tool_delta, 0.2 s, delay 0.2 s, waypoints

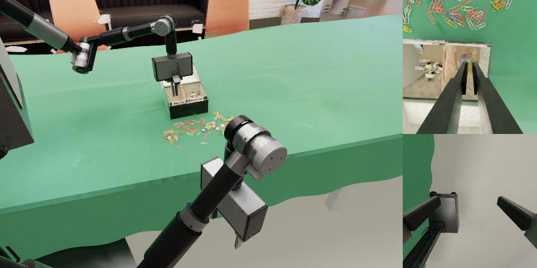R 59 555 339, -1 100 1, 56 2 -83, 82. L -110 569 986, 1 100 0, -92 1 -38, 7. Camera 680, 0 63 78, 100 -1 0

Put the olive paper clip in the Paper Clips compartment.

L489502566499500499496
